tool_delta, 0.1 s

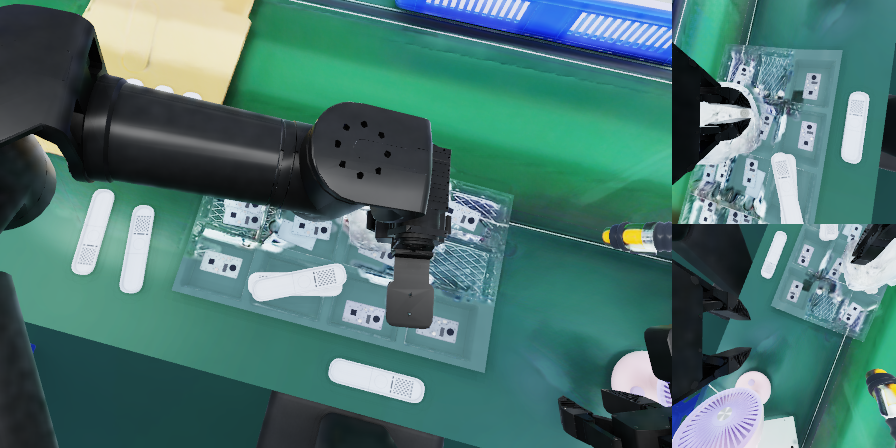R 323 558 -78, -2 98 17, 99 0 13, 49. L 107 601 153, 10 99 10, -99 9 10, 17. Camera 692, 1 96 27, 100 -1 0

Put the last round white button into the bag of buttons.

R500500500500500500501 L487496504500498499486
